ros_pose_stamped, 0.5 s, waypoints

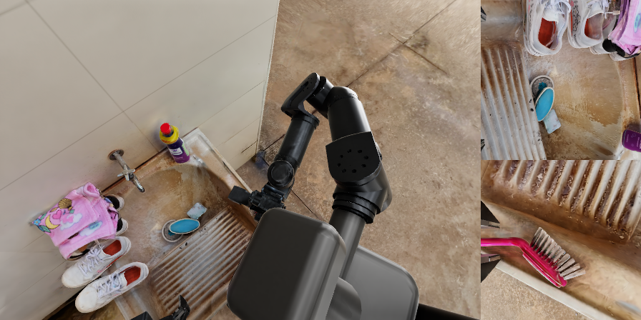R 122 -150 32, -14 0 -99, 0 -100 0, 28. L 292 227 110, 53 -41 -74, -61 -79 1, 107. Camera 152 6 918, 17 -33 -93, -88 -47 0
right_pose: {position: {x: 0.1222, y: -0.1498, z: 0.0318}, orientation: {x: -0.998, y: -0.001, z: 0.070, w: 0.002}}
right_gripper: {position: 0.0282}
left_pose: {position: {x: 0.2918, y: 0.2265, z: 0.1096}, orientation: {x: 0.884, y: -0.301, z: 0.338, w: 0.119}}
left_gripper: {position: 0.1065}

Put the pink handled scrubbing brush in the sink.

right_pose: {position: {x: 0.1223, y: -0.1508, z: 0.0204}, orientation: {x: -0.998, y: -0.003, z: 0.068, w: 0.000}}
right_gripper: {position: 0.0234}
left_pose: {position: {x: 0.2918, y: 0.2267, z: 0.1095}, orientation: {x: 0.884, y: -0.302, z: 0.338, w: 0.118}}
left_gripper: {position: 0.1066}
